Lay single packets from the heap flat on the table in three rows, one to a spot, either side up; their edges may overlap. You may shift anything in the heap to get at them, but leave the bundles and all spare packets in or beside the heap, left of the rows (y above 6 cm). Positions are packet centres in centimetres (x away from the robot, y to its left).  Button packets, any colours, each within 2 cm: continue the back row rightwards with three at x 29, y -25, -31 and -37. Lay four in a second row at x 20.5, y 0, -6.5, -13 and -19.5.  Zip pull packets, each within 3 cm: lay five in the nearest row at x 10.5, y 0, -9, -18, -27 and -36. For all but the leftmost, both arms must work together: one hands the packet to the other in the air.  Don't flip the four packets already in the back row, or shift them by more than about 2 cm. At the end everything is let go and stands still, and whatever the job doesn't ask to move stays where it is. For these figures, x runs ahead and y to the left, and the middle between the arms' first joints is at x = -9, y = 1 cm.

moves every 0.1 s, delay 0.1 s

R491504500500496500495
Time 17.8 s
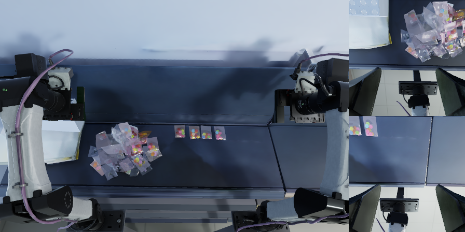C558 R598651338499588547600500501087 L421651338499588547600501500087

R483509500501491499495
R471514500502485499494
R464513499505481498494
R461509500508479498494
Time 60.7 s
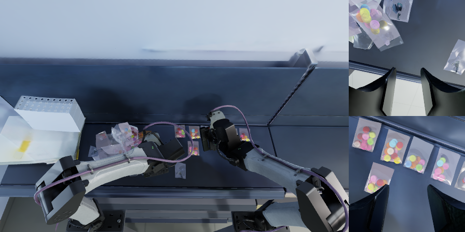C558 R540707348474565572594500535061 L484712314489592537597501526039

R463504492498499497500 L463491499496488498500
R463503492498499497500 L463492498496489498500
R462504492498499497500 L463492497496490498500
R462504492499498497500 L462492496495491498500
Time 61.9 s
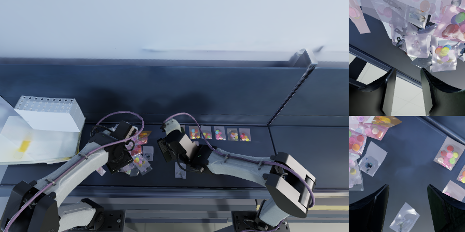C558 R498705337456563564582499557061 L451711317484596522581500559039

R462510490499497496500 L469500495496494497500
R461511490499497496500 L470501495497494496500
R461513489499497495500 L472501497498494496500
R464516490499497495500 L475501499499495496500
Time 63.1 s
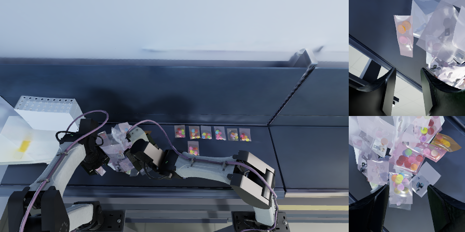C558 R469706329446562558573499569061 L431715315485598512570502572039

R492516498500500494500 L494501503501498498500
R491516498500500494500 L494500503502497498500
R492517498500500494500 L494500503502498498500
R496517498500501494500 L497500503
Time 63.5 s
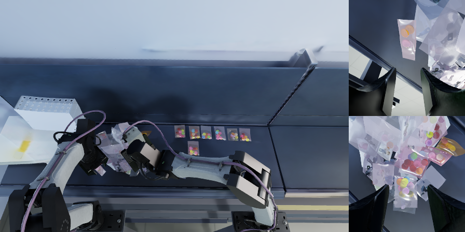C558 R467706329445561557572500570061 L429715316485598511568502573039

R499517498500501494500 L498499503
R500516499500501494500 L499499502
R500516500500501494500 L500499502
R500516500500501494500 L500499502
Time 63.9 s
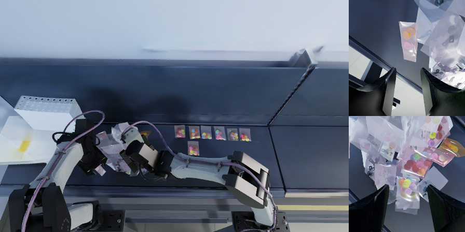C558 R466707328445561557572500570061 L428716316485598511569502573039

R500516500500501494500 L500499502
R502515500500501494500 L500499502
R503510500500501496500
R502503501
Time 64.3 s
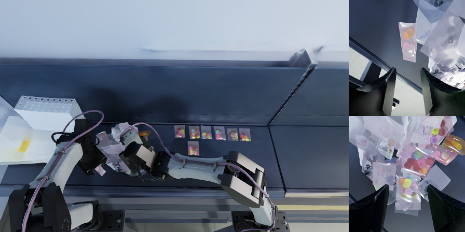C558 R466711328448565556572497570061 L429716316486598511568501573039

R500498502
R499497502
hold
hold
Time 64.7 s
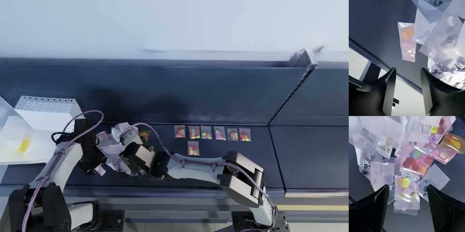C558 R466710328449564557572496569061 L429716316487598512568501573039

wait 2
R500508501
R500516501500500502500
R500522501 L499508501500498500500
R500525501 L499516501500496500500
R500520501 L499515501500496500500
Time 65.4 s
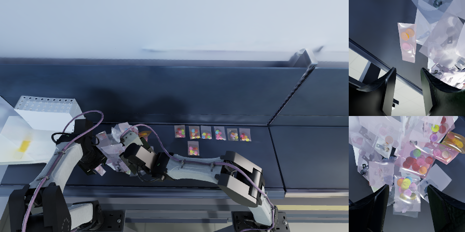C558 R466715328449565557572496569061 L428717316486598512568500574039

R500511501500500503500 L500516503500496500500
R499505502500500504500 L500516505500496500500
R499503501500500504500 L500514504500496500500
R500503501 L500510502500497500500
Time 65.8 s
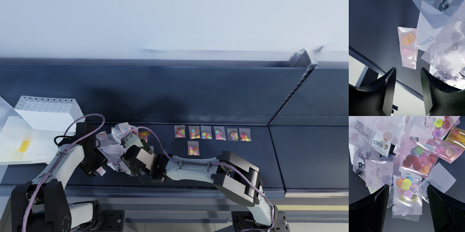C558 R466716328449564557572496569061 L429722316486598512567500574039

R501504501 L500505503
R501503500 L500503502
L500502501
R498503500 L500502500499497500500
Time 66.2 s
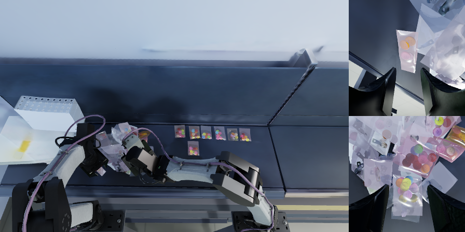C558 R466718328448563557572496569061 L428722317486598513566499575039

R498505499 L500502500
R499508499 L500502500
R500508498 L500504500
R500508498 L500506501
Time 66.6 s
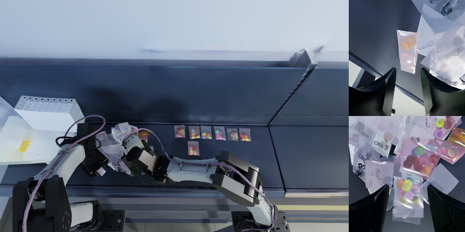C558 R466718328447562558572497569061 L429723317486598512565500576039

R500507498 L500508500
R500507498 L500508499
R501507498 L500505500
R501507498 L499502501
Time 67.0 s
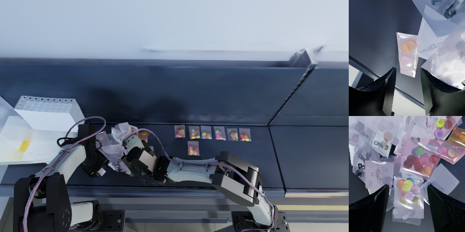C558 R466719328446562558572498569061 L429725316487598511564500577039

R501506498499500498495 L499501501500501500495
R501504499499500499495 L500500500500501500495
R501502500500500499494 L500501499499501500494
R501500500500500499494 L500500499499501500494
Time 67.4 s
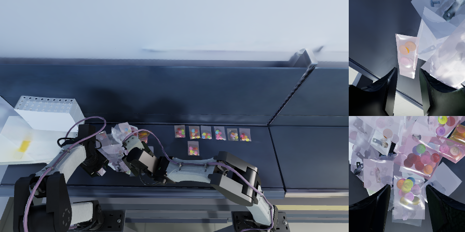C558 R466720328447563557572497570055 L429725317486598512564500577034

R500500499500500499494 L500500499499501500494
R501500500500500499494 L500500500500501500494
R501500501500501499494 L500500500500501500494
R501500501500501499494 L500500500500501500494
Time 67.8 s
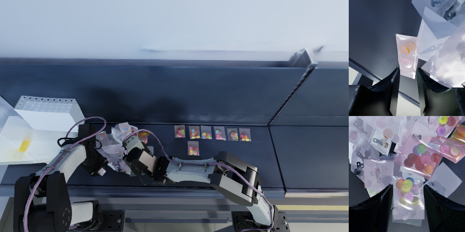C558 R466720328447563557572498570046 L429725317487598511564500577025

R501500500500500499494 L500500500500501500494
R501500500500501500495 L500500500500501500494
R501500501500501500495 L500500500500501500495
R501500501500500500507 L500500500500501500495
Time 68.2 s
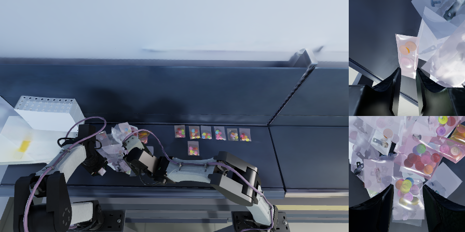C558 R466720328447563557572497570045 L429725317487598511565500576023

L500500500500500500507
hold
hold
hold
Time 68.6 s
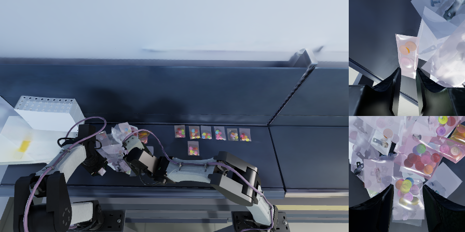C558 R466720328447563557572497570045 L429725317487598511565500576023

R500490499
R500480499
R502466500
R504452501500501500500
R513445505501503502500 L500492500
R521439509502504505500 L500485500
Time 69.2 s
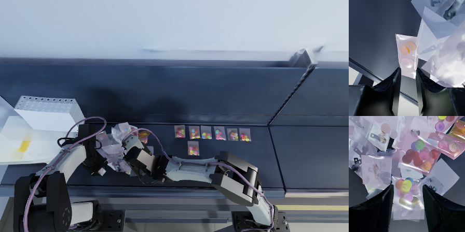C558 R468718327451567556571495570045 L429725317487598511565500576023

R531448514503506506500 L501476502
R541464516502508505500 L501467502
R547482515501508503500 L504463502501501500500
R546488514501508503500 L508463500500502500500
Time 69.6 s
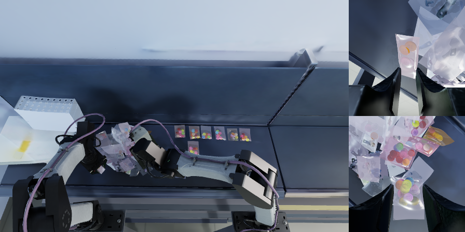C558 R479709331453566559576496565045 L428719318486598513565499576023

R542485514503508505500 L516468498499504500500
R537477516504508508500 L523472498498506500500
R534473518505507509500 L528480500499507501500
R533472519506507510500 L529485502499506501500
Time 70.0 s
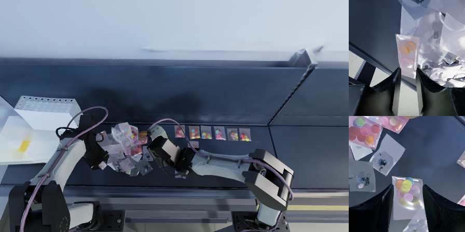C558 R495712334461569561581494559045 L435712320488598514571499570023

R534475518506507510500 L529490503500506501500
R534477517506506509500 L528493505500505502500
R533478517506506508500 L528495506500505502500
R532478517506505508500 L528495507500505503500
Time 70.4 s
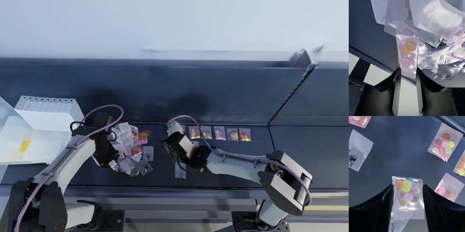C558 R509711339466567566586495550045 L445711321490598515578498562023

R532479516506504508500 L527495509501505503500
R533480516506504507500 L527495510501505502500
R533480516506503507500 L528495511501505502500
R532480516507503507500 L529495512502506502500
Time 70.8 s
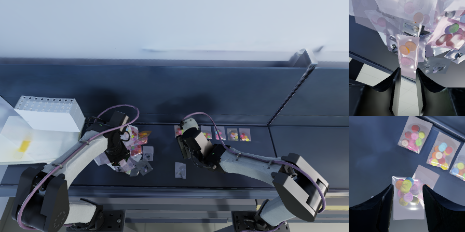C558 R523711343471567569591496542045 L455712322491599514584500555023

R533481516507503506500 L530495512503506502500
R532482515507502506500 L529496512503506502500
R533482516507502506500 L529496513503506502500
R533482516508502506500 L530496515504506502500
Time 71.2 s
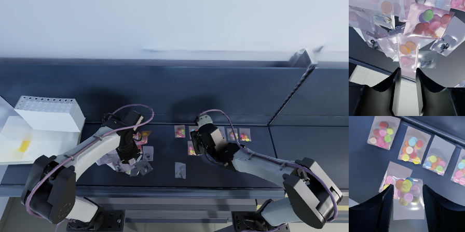C558 R537711347476566571594497535045 L465712324492599515589501546023

R532482516508502505500 L531496515504507501500
R532483516508502505500 L532496515504507501500
R532483516508501505500 L532496515504507501500
R533483517508501504500 L533496515504507501500
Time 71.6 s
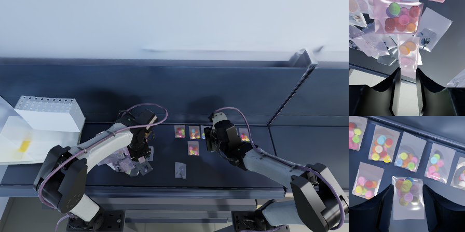C558 R551712351481566573596498527045 L475713327493598516593501537023

R532483517509501504500 L533496514504507501500
R531482517509501504500 L533497514504507501500
R532483516509501503500 L532497513504507501500
R532482517509501503500 L532497513504508501500
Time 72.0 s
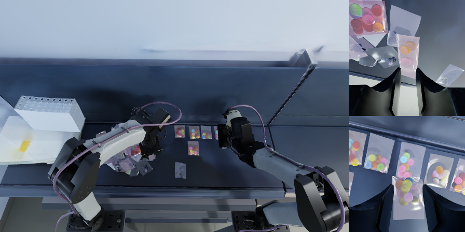C558 R565713354487566574598499518045 L485713329495598518596500529023

R533483518509501502500 L532497513503508501500
R533483518510500502500 L532498512503509502500
R533484518509500502500 L531498511503510502500
R533486518509500501500 L530499508502511503500
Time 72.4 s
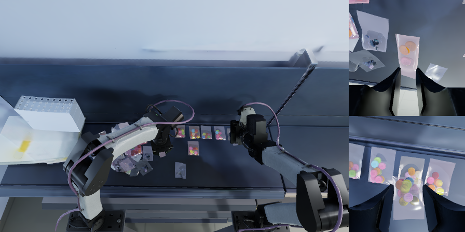C558 R579712358492564576599500510045 L496713333498598520598498521023

R533489519508500501500 L529499508502511503500
R533489521508500500500 L529499507502511503500
R533487523508500500500 L527501505501510504500
R534482526510501500500 L526502505501510504500
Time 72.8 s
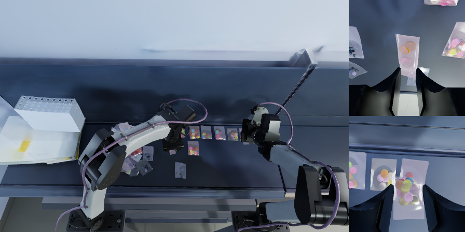C558 R592715359497566575600501503045 L507714336501597522599496511023

R534480528511501499500 L520508503500509505500
R532483527511500499500 L513513501500508505500
R522484523510498499500 L506512499500506505500
R513490520510497498500 L503512500501505504500
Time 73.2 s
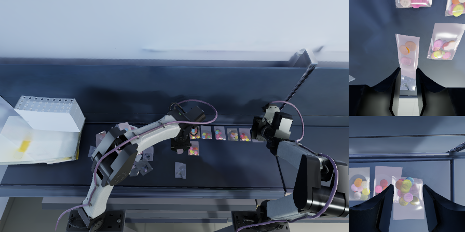C558 R603716363501565576600502496045 L513717337501598521600498504023

R506493518510496498500 L504509502502504502500
R504495518510497498500 L505509503502503502500
R504497515509497498500 L505511502502503502500
R503494512509497498500 L504511501502503502500
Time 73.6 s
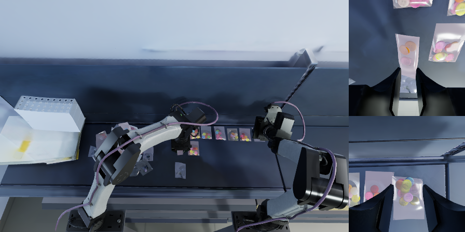C558 R605719365502564577600502497045 L513719337500598521600499502023

R501494510508497498500 L503510501502502502500
R500496508507497499500 L501510500502502502500
R499499508507497499500 L499512499501502502500
R498501506506497499500 L498514499501502503500
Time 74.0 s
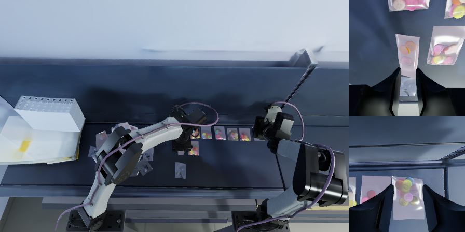C558 R605720366502562578600501496045 L514721337501598522600498501023

R497501506506497499500 L499513499501502503500
R498496507506497499500 L500510500
R498492507507497499500 L499509500
R498492506506497499500 L499508499
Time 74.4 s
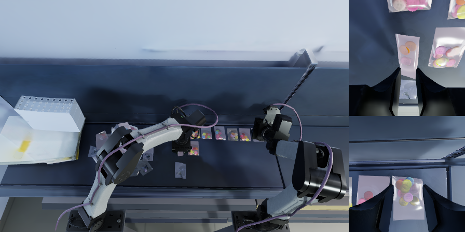C558 R605722366502562578600501496045 L514722337501598522600498501023

R497492506506497499500 L499507499501501503500
R497492505505497499500 L498507499501501503500
R497493505505497499500 L498507499501501503500
R498493504505497499500 L499506499
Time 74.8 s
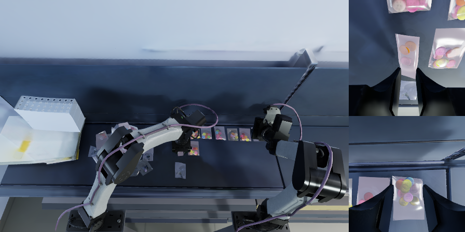C558 R605722367502561580600501497045 L513723337501598522600499501023

R498494504504498499514 L500504499500501502514
R499495503503499499512 L500501500500501501512
R500496502502499499508 L500499501500500500508
R501497500 L500498501
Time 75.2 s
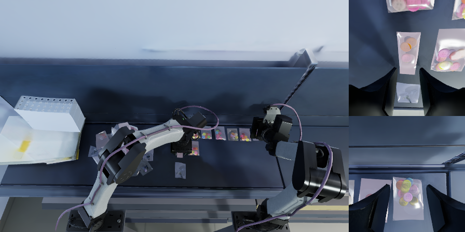C558 R605721368501558582600501499058 L513724337499598522600501500035

R500499499 L500498501
L500498501
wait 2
L501498501
L501498501
L501498501
L501498501
L502498500
L502498500
L502498500
L501498501
L501498501
L501498501
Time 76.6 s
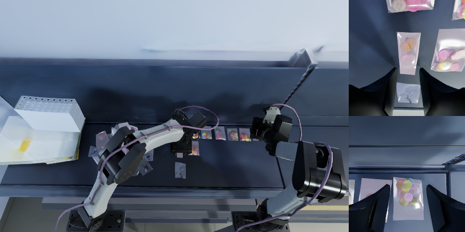C558 R605721368500558582600500499058 L513724337499598522600501500035

L502499500
L502498500
L501498501
R500490499 L501499501
R500480498
R500474495497497500500
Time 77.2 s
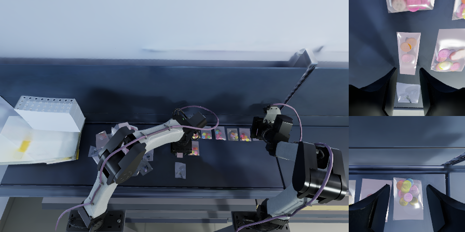C558 R605718368501557582600500499058 L513724337499598522600501500035

R500473493494495501500
R499479490491491501500 L500491500
R498484486489488501500 L500483500
R496492480486485500500 L496475500501504500527
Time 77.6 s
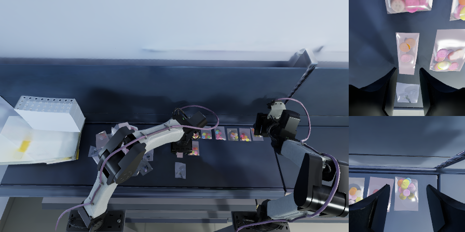C558 R606709366497558581600499504058 L514723338500597523600500500035

R494496477485483500500 L488470497500507501527
R493498475485482500500 L479469495499512502517
R492499473485481500500 L475467495500515501500
R492499472485480499500 L470473497500518501500
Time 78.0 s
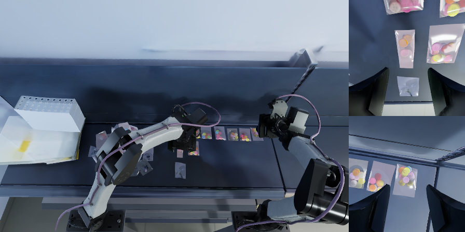C558 R606707360487567573598499519058 L513716339503597525600499491062

R491499471485479499500 L465482495499521502500
R491498470485478498500 L464491493498523503500
R491497468485478498500 L466496494499524502500
R491497466484477497500 L470496495500525500500
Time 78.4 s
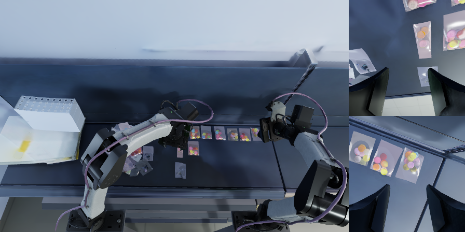C558 R605706354478576561593497537058 L502712338504597524596502473062

R491498464484477496500 L473494498501525498500
R491499461483476496500 L475493500502526497500
R491500459482476495500 L475494500502526497500
R492499458482475494500 L475496499502526497500
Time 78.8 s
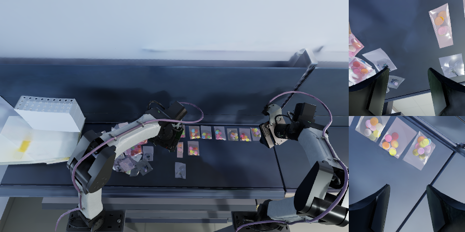C558 R604704346472584547582496556058 L493711338510597523588502453062

R493498457482475493500 L475497499502526497500
R494498455482475491500 L476497499502526497500
R494498454483475489500 L476497499502526497500
R493496453484475488500 L476497498502527496500
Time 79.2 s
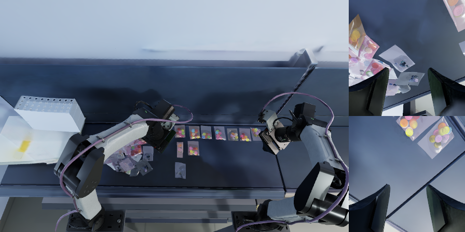C558 R603704337471591531567497574058 L484710339515597521576502435062

R495494453485475487500 L476498497501527496500
R496496452484476487500 L476499497501527496500
R496499449483476486500 L476500496501527496500
R496502446483476486500 L477502495501526496500
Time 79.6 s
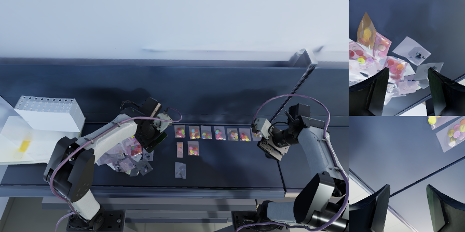C558 R602701330479596521547492588058 L476710340521596517560501420062

R497502446483477486500 L479502494501525496500
R499502456485483489500 L486501494501520496500
R501502461486486490500 L490501493500517497500
R501502463487488491500 L492501492500514497500
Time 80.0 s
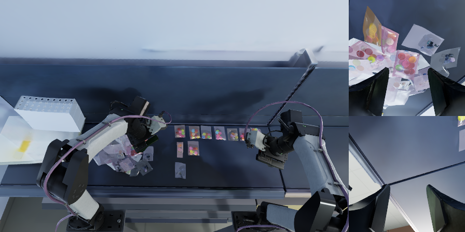C558 R601700321488598513529491595058 L470710341525596514544502410062

R501502463487488492500 L491501491499512497500
R500501466487490493500 L491501490498511497500
R501502470488492494500 L493501490498509497500
R500503471488493495500 L494501489498508497500
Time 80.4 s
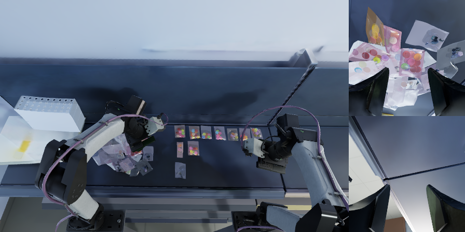C558 R600700317493599510519491598058 L468711342527595514536503407062

R501502470488493495500 L493502487497507497500
R500501470488492494500 L492502487497507498500
R500502470488493494500 L492502487497507498500
R501503473488495496500 L495501486497506498500
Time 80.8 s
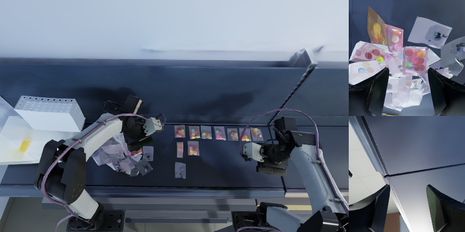C558 R600700314497600509513491599058 L466711343528595513531504405062

R502503476489497497500 L497501485496504498500
R502502479489498498500 L498501485496503498500
R502502479489499498500 L498501485496502498500
R502502479489499498500 L498501485496502498500
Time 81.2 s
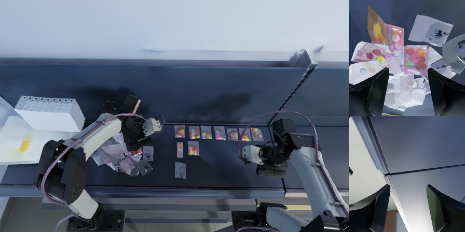C558 R600700313498600509511492599058 L465711342529595512528504404062

R502502479489499498500 L498501487496501498500
R501502481490499499500 L499500492
R500502485492499499500 L500501496
R499502489494499500500 L500501498
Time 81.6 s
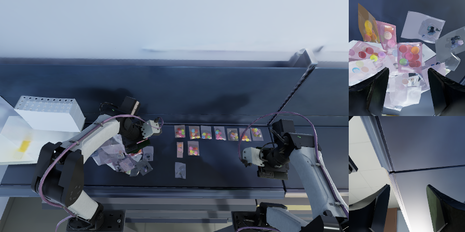C558 R601700310499600503510497599058 L465711340530595509527500404062

R499502494496500500500
R500502497
hold
hold
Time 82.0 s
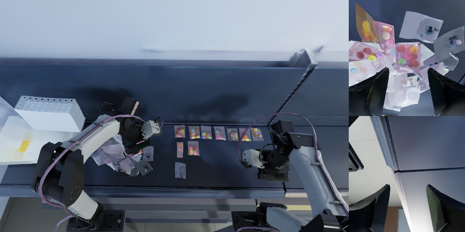C558 R600700308499600499510501600058 L465711339531595508527500404062

hold
hold
L500508500
L500515500501499500500
L501517502
